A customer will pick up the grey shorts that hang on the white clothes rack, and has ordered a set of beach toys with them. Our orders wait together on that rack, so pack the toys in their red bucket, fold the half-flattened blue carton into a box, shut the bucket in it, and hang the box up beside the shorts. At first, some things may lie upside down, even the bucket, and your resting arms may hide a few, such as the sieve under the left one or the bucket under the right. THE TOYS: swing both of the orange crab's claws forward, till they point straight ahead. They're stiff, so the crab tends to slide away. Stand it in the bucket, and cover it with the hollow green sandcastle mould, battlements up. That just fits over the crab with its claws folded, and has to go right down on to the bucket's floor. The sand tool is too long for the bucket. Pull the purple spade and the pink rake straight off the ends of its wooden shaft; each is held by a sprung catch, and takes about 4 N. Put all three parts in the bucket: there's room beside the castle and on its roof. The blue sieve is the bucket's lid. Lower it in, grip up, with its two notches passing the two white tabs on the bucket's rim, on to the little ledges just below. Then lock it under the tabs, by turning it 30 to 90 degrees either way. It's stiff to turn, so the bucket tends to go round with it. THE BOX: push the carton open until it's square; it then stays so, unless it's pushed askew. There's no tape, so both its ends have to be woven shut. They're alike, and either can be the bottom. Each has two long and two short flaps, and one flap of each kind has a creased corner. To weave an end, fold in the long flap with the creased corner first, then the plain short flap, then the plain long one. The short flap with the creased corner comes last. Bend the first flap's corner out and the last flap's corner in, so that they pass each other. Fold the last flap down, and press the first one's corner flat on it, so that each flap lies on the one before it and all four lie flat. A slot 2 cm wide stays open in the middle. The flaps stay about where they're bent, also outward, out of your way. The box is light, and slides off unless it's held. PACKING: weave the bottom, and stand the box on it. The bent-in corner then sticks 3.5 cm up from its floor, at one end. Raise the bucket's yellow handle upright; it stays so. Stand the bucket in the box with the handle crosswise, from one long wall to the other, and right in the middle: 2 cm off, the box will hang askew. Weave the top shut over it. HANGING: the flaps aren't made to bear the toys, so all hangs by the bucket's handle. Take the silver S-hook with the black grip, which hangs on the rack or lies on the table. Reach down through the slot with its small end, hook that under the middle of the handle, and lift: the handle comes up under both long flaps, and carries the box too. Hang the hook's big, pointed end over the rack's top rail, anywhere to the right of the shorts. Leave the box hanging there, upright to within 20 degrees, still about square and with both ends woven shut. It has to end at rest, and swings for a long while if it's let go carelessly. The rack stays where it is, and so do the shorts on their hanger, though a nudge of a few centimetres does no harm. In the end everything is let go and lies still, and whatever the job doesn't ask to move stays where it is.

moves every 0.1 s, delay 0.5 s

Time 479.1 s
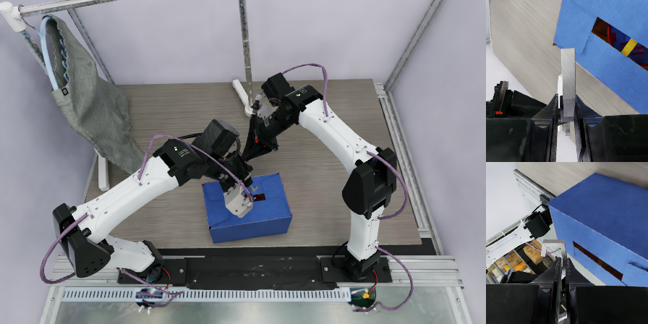C560 R495681360430569485570571500004 L500678347565575509433563461013

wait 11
R499500502500500500517
R498500502500501500516
R498500502499501500515
R498498499497502500500 L503498503
R510489504496503501500 L505498505
R521481508496504502500 L505498505
R531473512495504502500 L505498505
R528476511494505502500 L502501505
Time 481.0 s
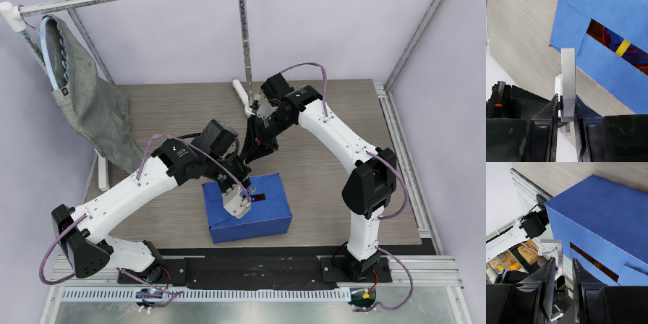C560 R495682360430570486571571504019 L499678346565576507432562460013

R529482514493508501500 L501504504
R526492514491510500500 L501504504
R528494518491512501500 L501504504
R531493526492516502500 L504503500498497498490
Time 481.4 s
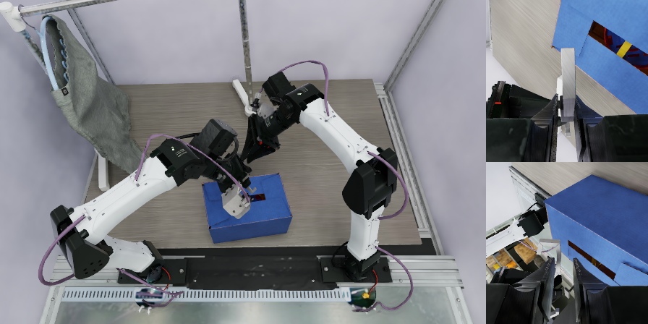C560 R498680362430570486570571507020 L499677346566575507433563461013

R533495530492518502500 L507503496494495494490
R532496531492519502500 L511502493490493491490
R519496521492514503500 L510503493491494491490
R521496520493515503500 L512503490489495490490
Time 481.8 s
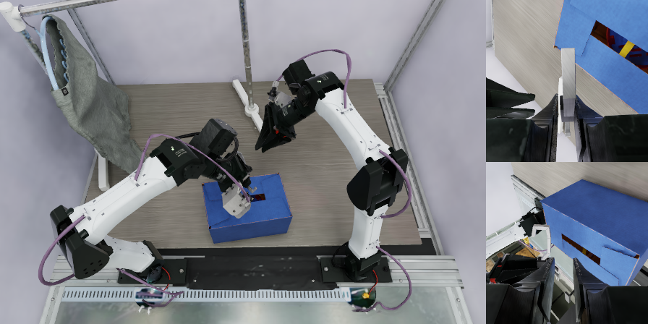C560 R508675367430571492571570504020 L500677346566574507433563461013

R524497520492515503500 L513503489488495489490
R530497524492517503500 L515503486486494488490
R538497526493519503500 L515501486485494487490
R539497525493519504500 L515500486485494487490
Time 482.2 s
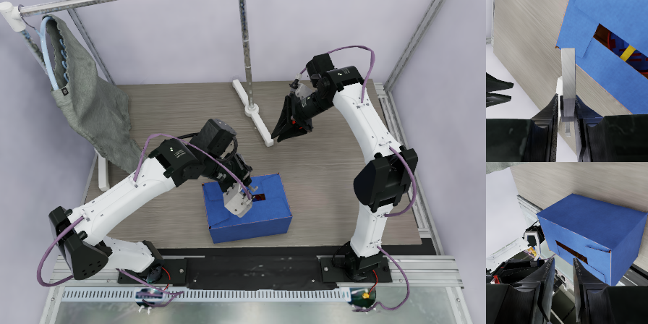C560 R520675376430571501571570494020 L500676346569572507438564455013

R537497522493519504500 L515499486485495487490
R538497520493519504500 L514499486485494488490
R539498519493519504500 L514499487485494488490
R539498518493518505500 L514499487486494488490
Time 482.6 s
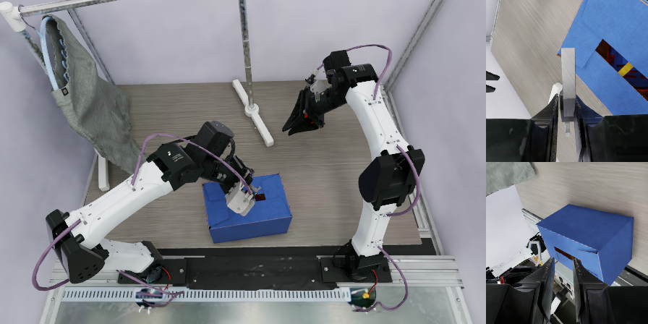C560 R529675382430571509570570487020 L502676343575566505447564445013

R540498516493519505500 L513498488486494488490
R541498515494519505500 L512498490486494488490
R540498513494518505500 L512496491486494488490
R541498511494518505500 L511497492486494488490
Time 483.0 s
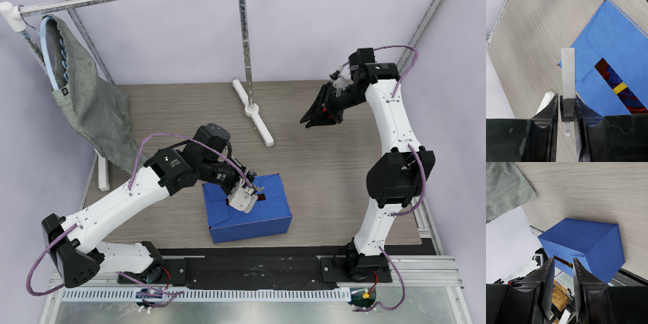C560 R542675388432571519567570477020 L504675341581559503458562434013

R539498510494518506500 L511497493486494489490
R535498508494517506500 L510497494488495490490
R529498507494515506500 L509498496490496491490
R515498505495511506500 L509498497487494489490
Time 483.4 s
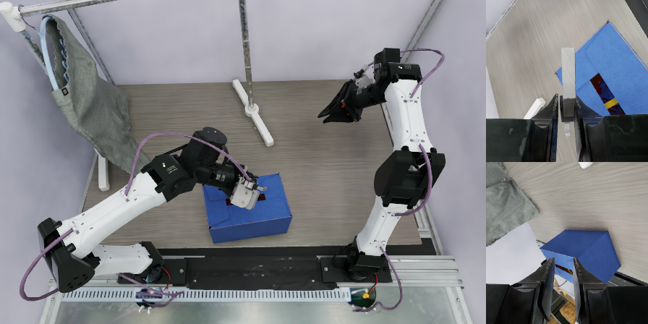C560 R556675393436571529563570467020 L505674338586551503469556424013

R504498504495508506500 L508497497485493487490
R498498504495506506500 L508496498482491485490
R497497504495505506500 L509493500481491484490
R497498504495505506500 L508493503480491483490
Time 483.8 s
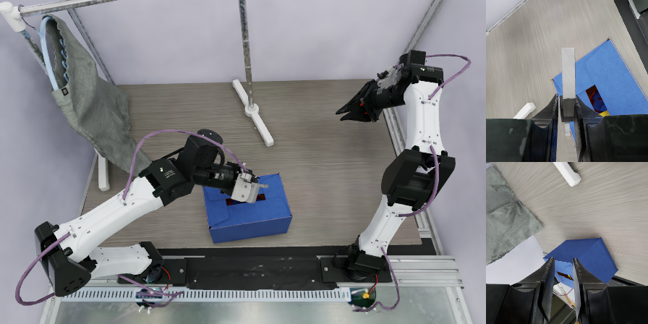C560 R569675395440571537558570459020 L506672337590544503479549416013

R497498504495505506500 L507494506479491483490
R497498504495506506500 L506497506478491483490
R497498504495506506500 L506497506478492483490
R497498504495506506500 L505497506479493483490
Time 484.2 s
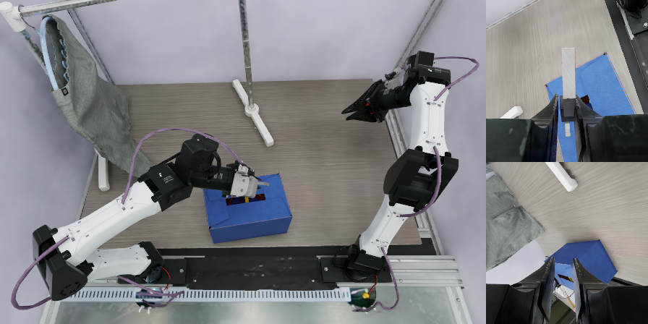C560 R572675395441571539557570457020 L507671335593536504489539408013

R497498504495505506500 L503496507479494483490
R497498504495505506500 L502499506486495487490
R497498504495505506500 L503501504492497491490
R497498504496505506500 L503503503498498494490
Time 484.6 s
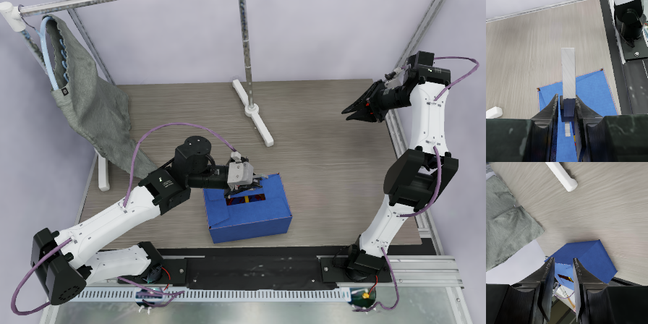C560 R572675395441571539557570457020 L508671336597525507502520402013

R497498504496505505500 L503506504501498496490
R497498504496504505500 L502509504502498498490
R497498504496504505500 L502508504
R497498504496504505500 L502507504
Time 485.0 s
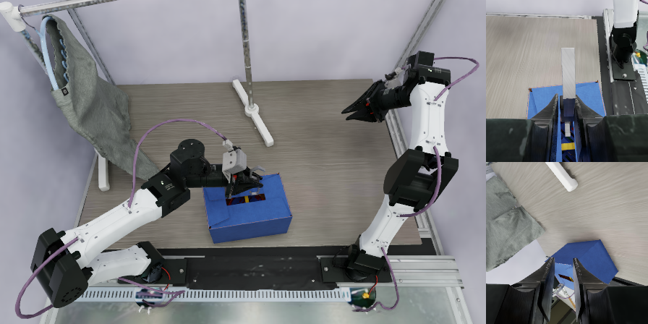C560 R572675395441571539556570456020 L508672338598515510510500401013

R497498504496504505500 L502506504
R497498504496504505500 L501507504
R498498504496504505500 L501507504
R498498504496504505500 L501507504
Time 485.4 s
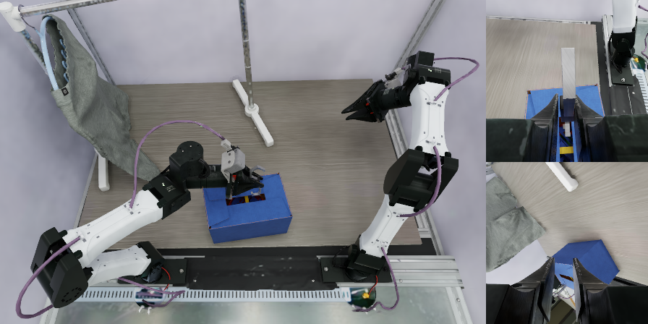C560 R572675395441571539556570456020 L509672338599512510511499401013

R498498503497504505500 L501507504
R497498503497503505500 L501507504
R497498503497503504500 L501507503
R498498503497503504500 L501507503
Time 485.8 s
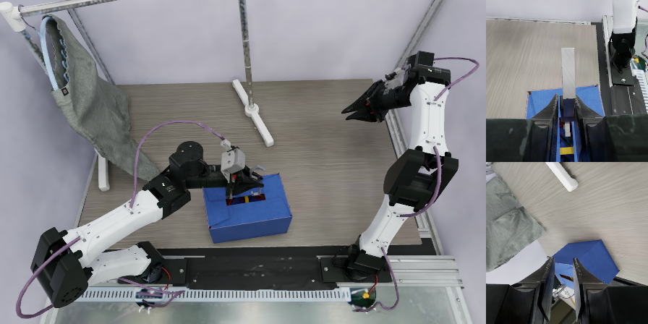C560 R572675395441571539556570455020 L509671338599512510511499401013

R498498503497503504500 L501504504
R498499503497503504500 L502501504
R498499503497502504500 L502502504
R498498503498502504500 L501502503
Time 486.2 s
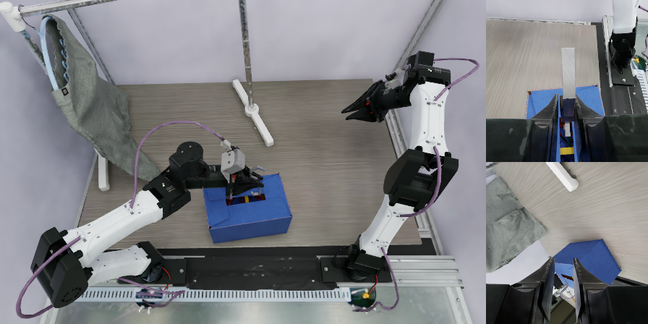C560 R572674395441571539555570454020 L509672338599512510511499401013

R498498503498502504500 L501503503
R498499503497502504500 L501503503
R497499503497502504500 L501503503
R498498503497502504500 L501503503
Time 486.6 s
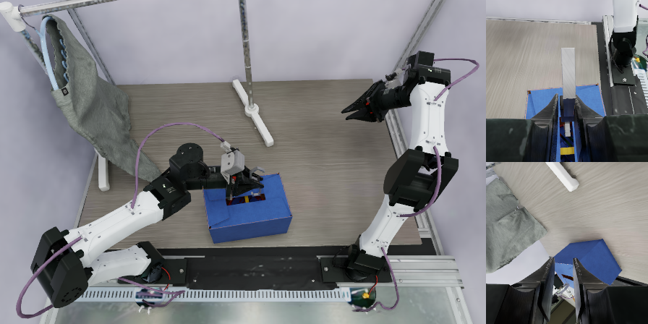C560 R572674395441571539554570454020 L509673338599511511511500401013

R498499503497503504500 L501503503
R498499503497503504500 L501503503
R497500503497502504500 L501503503
R498500503497502504500 L501503502
R498500503497502504500 L501502502
R498500503497503504500 L501502501
R497500503497502504500
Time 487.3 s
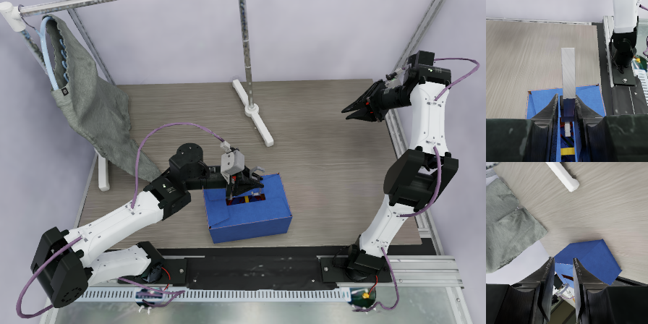C560 R572674395442571539555570454020 L509673338599511511511500401013

R497500503497502504500
R498500503497502504500
R498500503497503504500 L500503499
R498500503497503504500 L500505499500500499490
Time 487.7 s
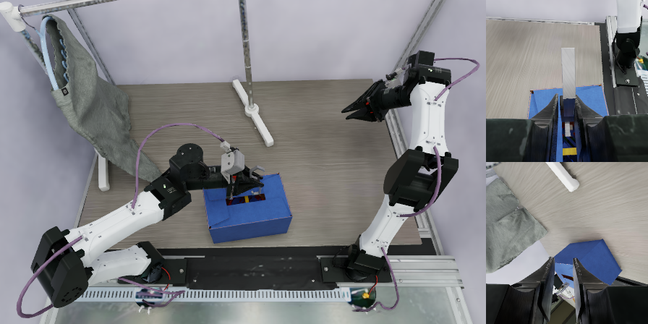C560 R572674395442571539555570454020 L509673339599511512512500401013

R497500503497502504500 L500508498
R498500503497502504500 L499508498
R498500503497502504500 L500511499
R498500503497503504500 L500514500
R497500503497502504500 L501518500
R497500503497502504500 L501520501
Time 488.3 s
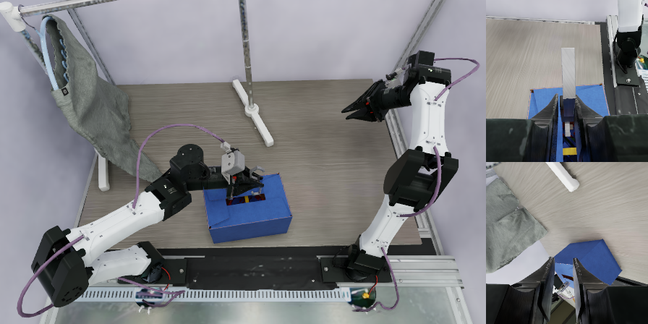C560 R572674395442571539555570454020 L509674339599511513513500401013

R498500503497502504500 L502517501
R498500503497503504500 L501515501
R498500503497503504500 L501514500
R497500503497502504500 L501515500
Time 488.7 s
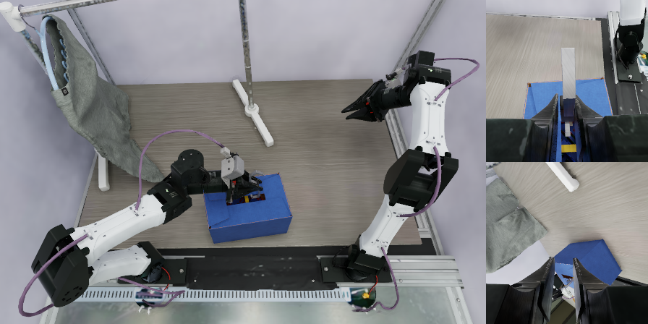C560 R572674395442571539555570454020 L508681339598512513513500401013

R498500503497502504500 L502507500
R498500503497502504500 L502499501501501499490
R498500503497502504500 L498495498
R497500503497502504500 L494498496500502500490
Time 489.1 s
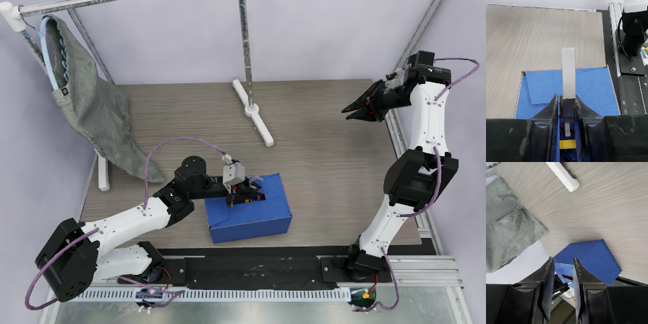C560 R572674395442571539554570454020 L508688338598512513513499401013

R498500503497502504500 L490500494
R498500503497502504500 L487501493499503501490
R498500503497503504500 L484500493499503501490
R498500503497502504500 L484500493499503501490
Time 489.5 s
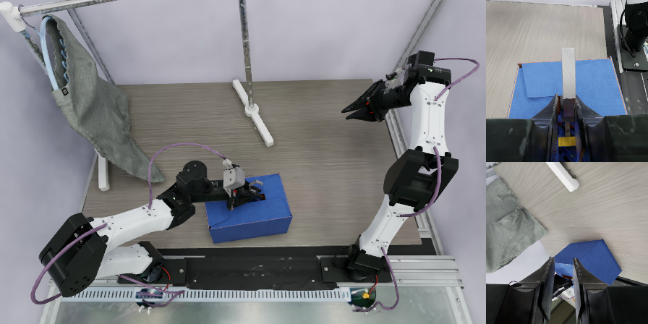C560 R572674395442571539554570454020 L508692338598512513513500401013

R497500503497502504500 L488502492499504501490
R497500503497502504500 L490503492499504501490
R497500503497502504500 L490503492499504502490
R498500503497503504500 L490502493499503502490
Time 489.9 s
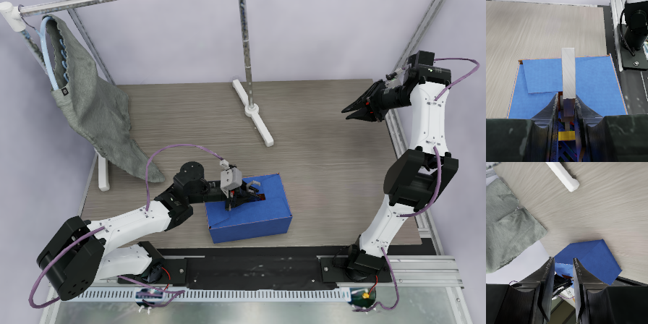C560 R572674395442571539554570454020 L506692338598512513513500401013

R498500503497503504500 L493497496500502500490
R498500503497503504500 L497494498501501499490
R498500503497502504500 L498497499
R498500503497502504500 L498498499
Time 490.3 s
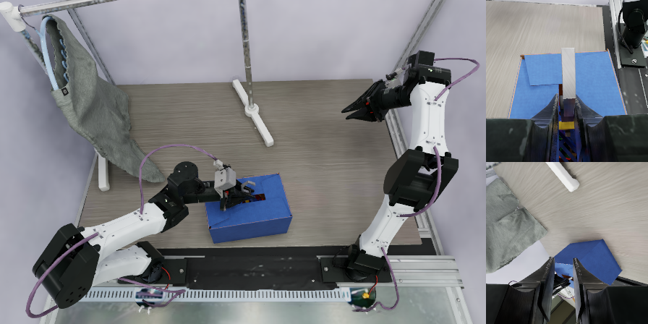C560 R572674395442571539554570454020 L503691338599511513513499401013

R498500503498502504500 L498498499
R498500503498502504500 L498498499
R498500503498502504500 L498498498
R498500503498501504500 L498498498
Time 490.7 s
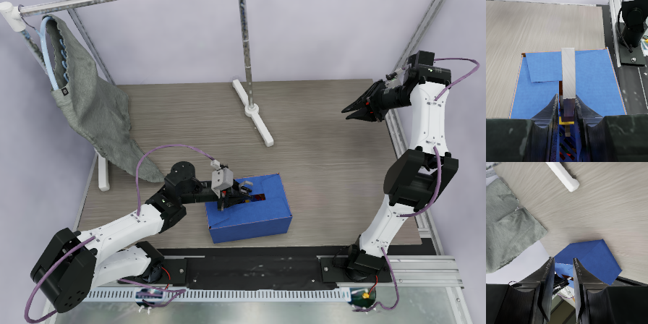C560 R572674395442571539554570454020 L502691338599511513513500401013

R498500503498501503500 L499498498
R498500502498501503500 L499498498
R498500503498501503500 L499498498
R498500503498501503500 L499498498
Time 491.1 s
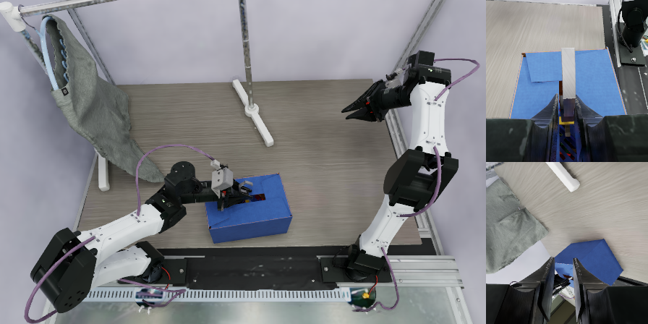C560 R572674395442571539554570453020 L502691338599511513513500401013

R498500503498501503500 L499498498
R498500503498501503500 L499498498
R498500503498501503500 L499498498
R498500502498501503500 L499498498
R498500501498501503500 L500498498
R498499500
R498498499
R498499499
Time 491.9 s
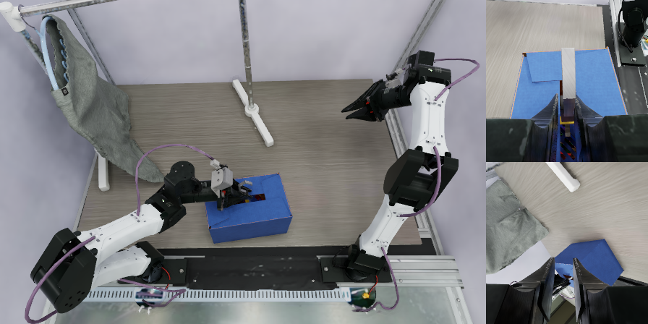C560 R572674396442571539553570453020 L501691338599511513513500401013

R498499499
R498499499
R498499499
R498499499
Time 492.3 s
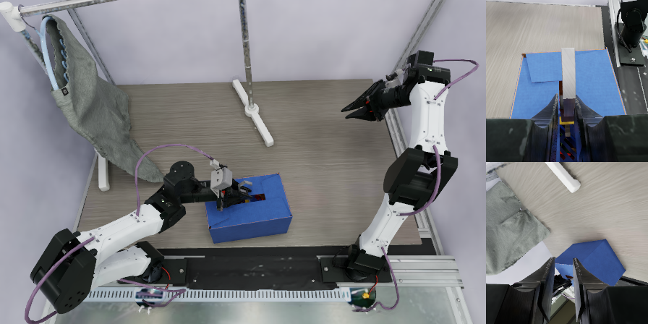C560 R572674396441571539552570451020 L501690338599511512513500401013

R498499499
hold
hold
hold
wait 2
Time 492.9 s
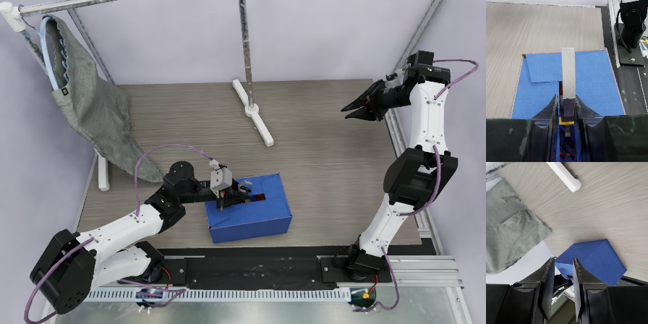C560 R572674396441570539552570451020 L501690337599511512512500401013

L500494500500500500490
L500489501499499501490
L501485501
L502481502
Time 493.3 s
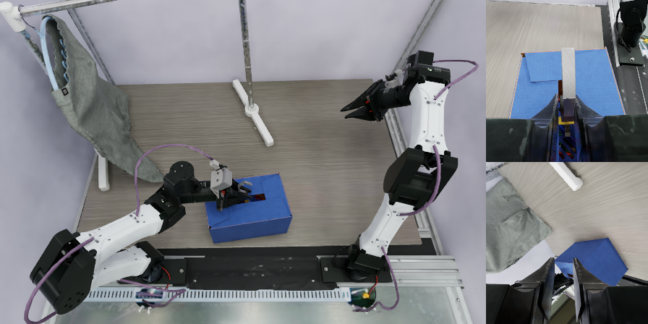C560 R572674396440570539551571451020 L501690337599511512512500401013

L502482502
L501484502
L502483503
L503481503
L503479503
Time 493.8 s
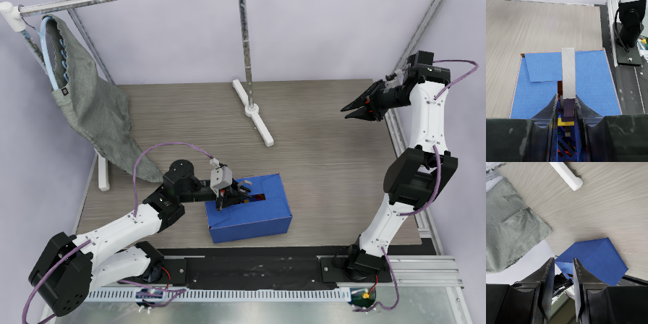C560 R572674396440570539551571451020 L501688337599512512512499401013

L504474504502498498490
L505469504504498497490
L506465505505498496490
L505458504506499495490
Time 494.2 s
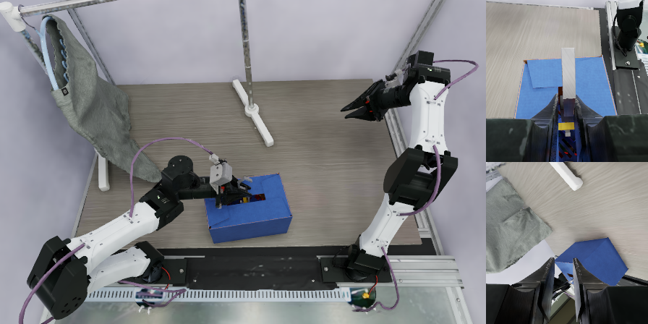C560 R572674396440570539551571451020 L501685337598513512512498401013

L504454503506500494490
L504451503507500494490
L504449503508500493490
L504455503508500493490
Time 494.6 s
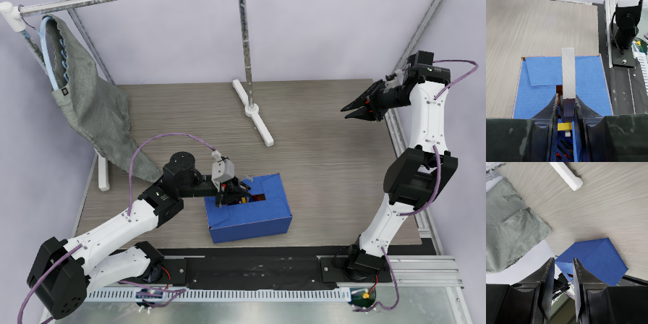C560 R572674396440570539551571451020 L501684337598517512513494401013

L504462502508500493490
L503469502508500493490
L503471502508500493490
L504470502509500492490
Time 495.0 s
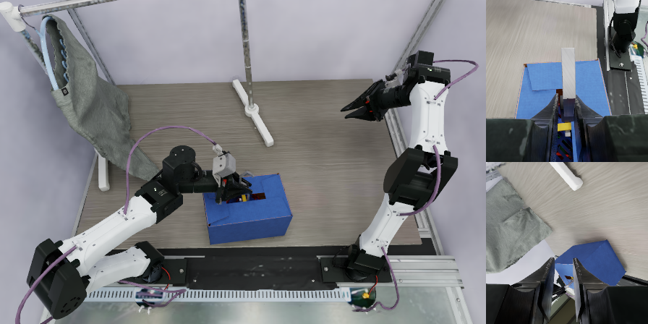C560 R572674396440570539551571451020 L501678337598518511513493401013

L504469503509500492490
L504469503509500492490
L504469503509500492490
L504469503509500492490
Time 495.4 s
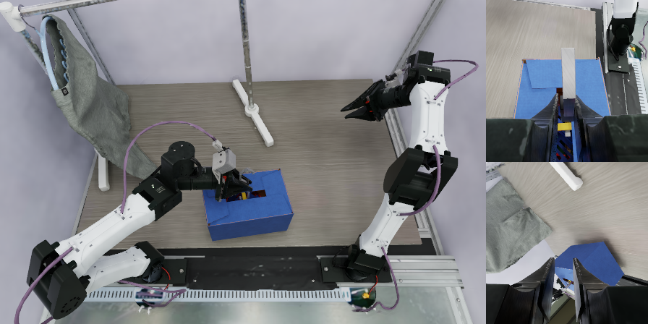C560 R572674396440570539551571451020 L501676337598519511513493401013

L504469503509500492490
L504470503509500492490
L503474502508500493490
L503481502506500495490
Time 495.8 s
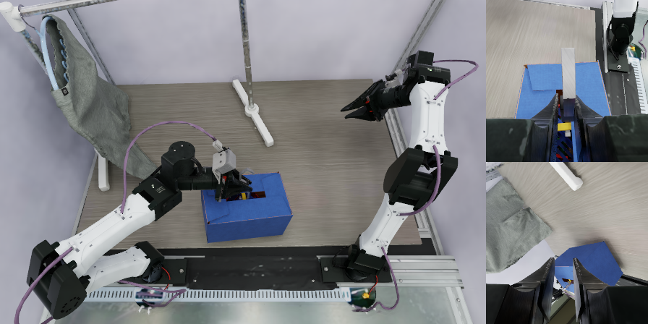C560 R572674396440570539551571451020 L501676337598519511513492401013

L503488502504499496490
L503491502503499497490
L502492502503499497490
L502492503503499497490
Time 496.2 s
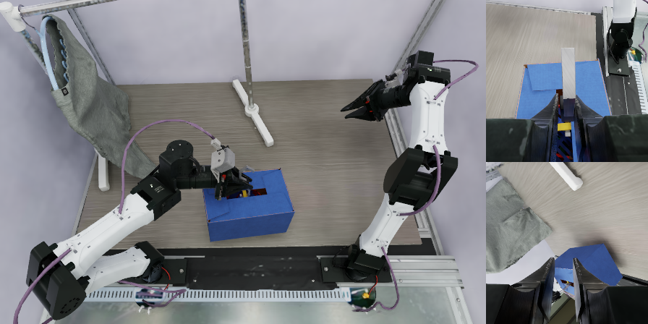C560 R572674396440570539551571451020 L502672337598516512513495401013

L501493504503499497490
L502493504503499497490
L502493504503499497490
L502493504503499497490
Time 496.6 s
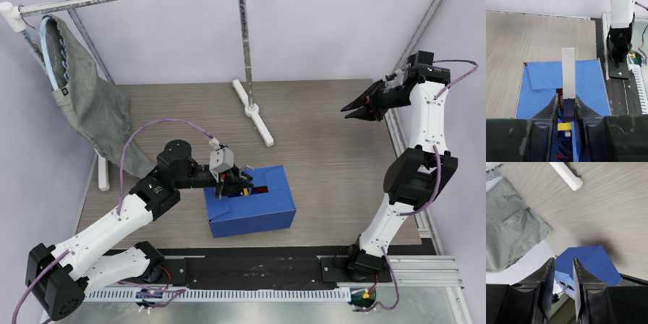C560 R572674396440570539551571451020 L502670337598514511512497401013

L501493504503499497490
L501493504503499497490
L501494504502499498490
L501496503
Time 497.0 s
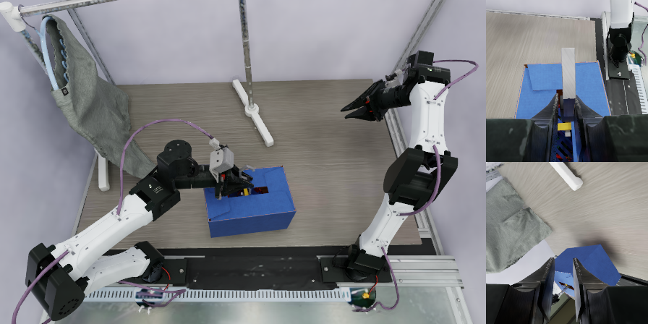C560 R572674396440570539551571451020 L502670337598514511512497401013

L501496503
L501496503
L501496503
L501496503
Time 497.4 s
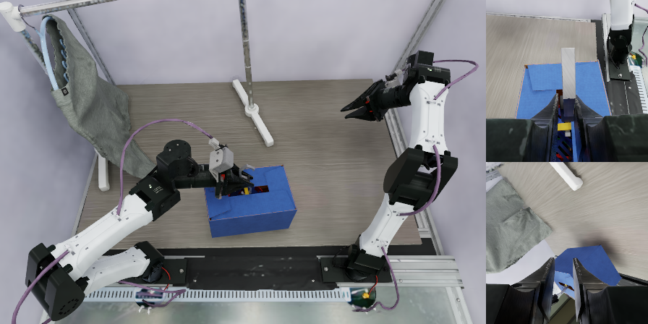C560 R572674396440570539551571451020 L502669337598513512512498401013

L501496503
L501496503
L501496503
L501497503
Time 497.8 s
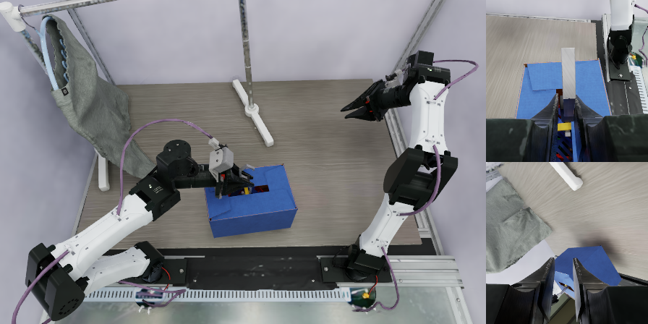C560 R572674396440570539551571451020 L502669337598513512512498401013

L500499502
hold
L500502501
L500503501
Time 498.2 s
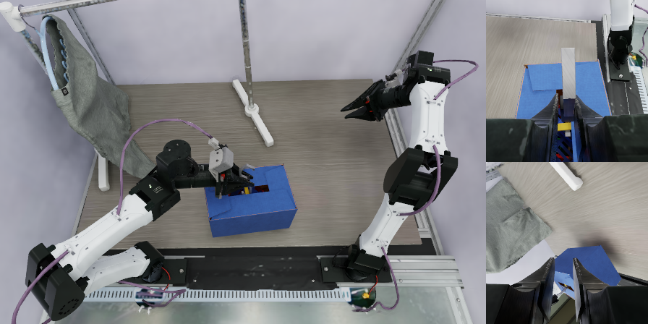C560 R572674396440570539551571451020 L502669337599512512512499401013

L500502501
L500502501
L500502501
L500502501
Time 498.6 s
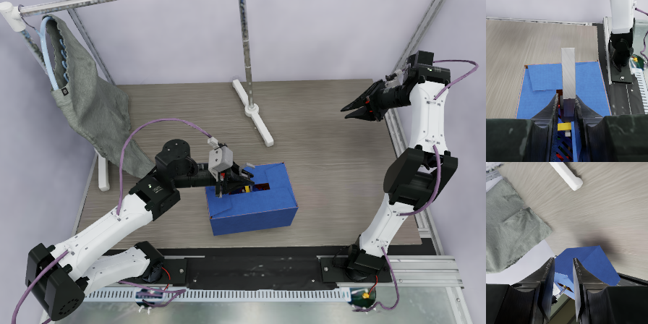C560 R572674396440570539551571451020 L502668338599511512512500401013

L500502501
L500502501
L498500507499496501490
L496497514498492501490
L494491521498489501490
L492489526497487502490
L487486533497483502490
L483485538496480503490
L478481543496476503490
L473477548496473503490
L468475549496471503490
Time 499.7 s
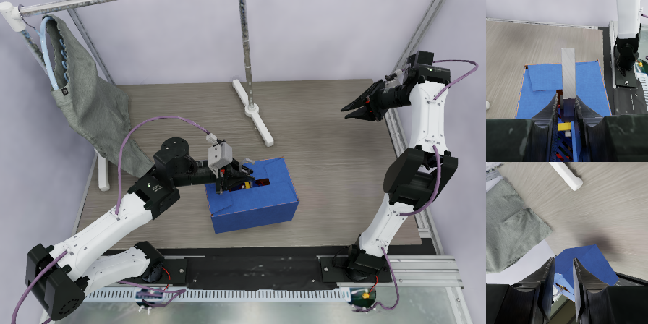C560 R572674396440570539551571451020 L502663341598510519519501402013

L465475549496470503490
L461477547496470503490
L459478546495470502490
L456479544495469502490
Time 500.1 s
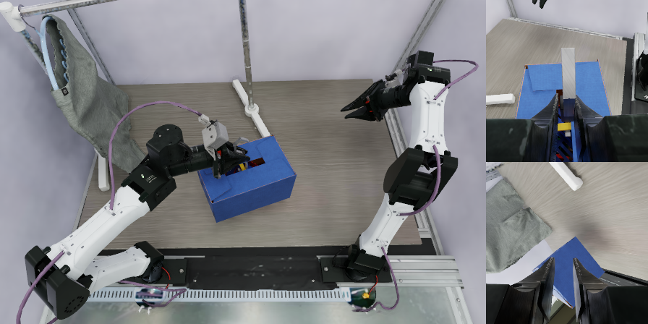C560 R572674396440570539551571451020 L498655351593509535535501406013

L455478542496469502490
L453477539496469502490
L451477538497469502490
L450477537497469501490
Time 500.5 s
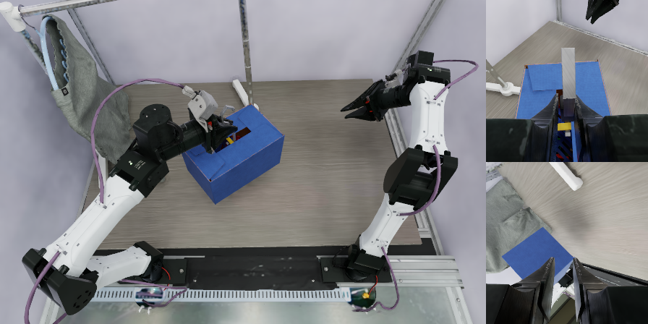C560 R572674396440570539551571451020 L489643365580508559559501419013

L449478536497468501490
L449479534497468501490
L448479533497468501490
L448480532497468501490
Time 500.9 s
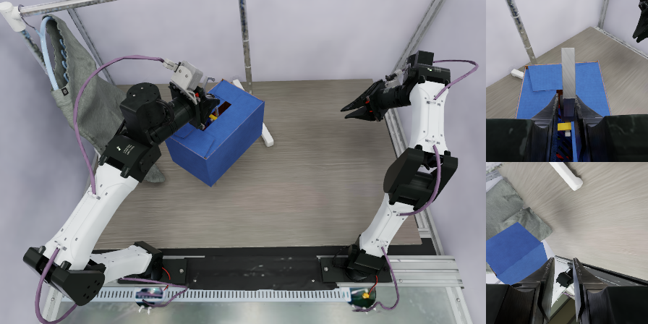C560 R572674396440570539551571451020 L478632377561508579579501439013

L447481530498468501490
L449483529498468500490
L450485527498468500490
L452487526498468500490
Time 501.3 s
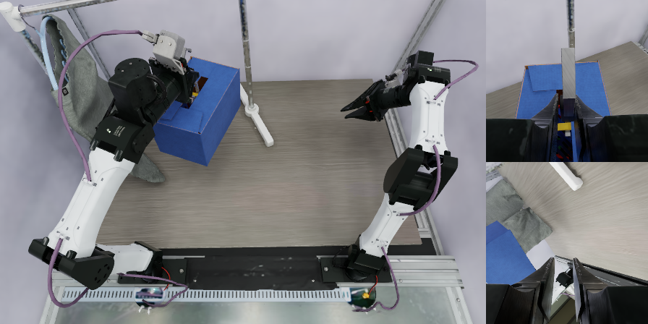C560 R572674396440570539551571451020 L466622388537507593593501463013

L454490523499469500490
L463497515498476501490
L466502512497480501490
L469503510497484502490
